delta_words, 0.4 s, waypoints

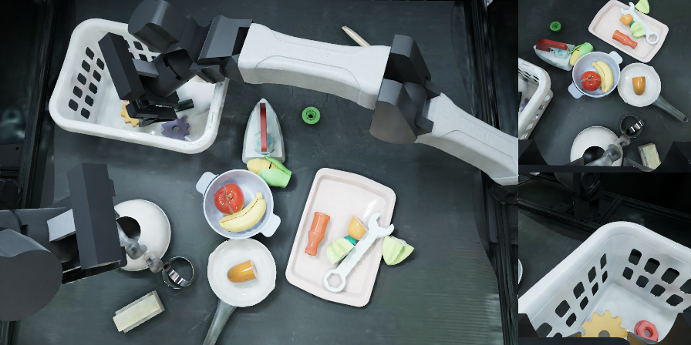R -219 668 261, -79 54 -30, -39 -7 92, 50. L -194 519 30, 56 82 15, 24 1 -97, 45. Camera 718, -1 98 21, 100 1 0

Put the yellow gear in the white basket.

R right 2 down 6 away 2 tipright 1 close 27 L right 0 close 1
